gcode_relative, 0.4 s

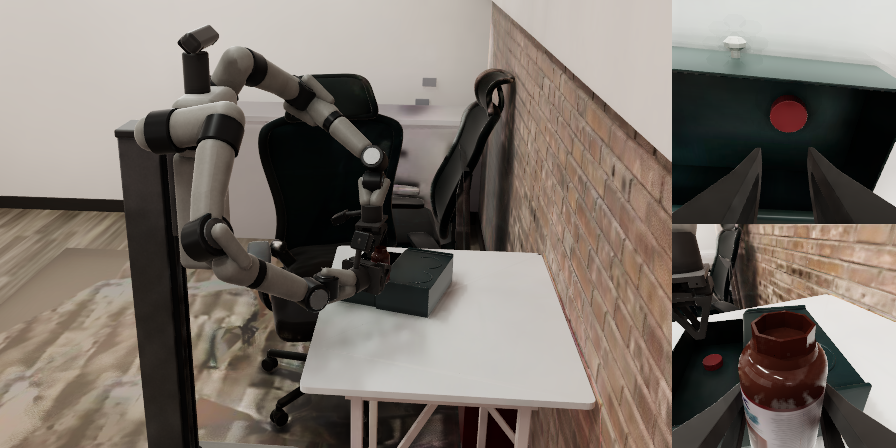R 416 -15 141, 45 89 -7, 89 -46 0, 43. L 381 216 86, 3 -2 -100, 19 98 -2, 29. Camera 515 -1744 881, -11 93 -34, 99 12 0

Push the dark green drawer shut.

T1 G91 G1 X0.0 Y0.0 Z0.0 A0.0 B0.0 C0.0 S0.0
T2 G91 G1 X-21.1 Y7.2 Z3.5 A-1.0 B-6.9 C-0.8 S30.0
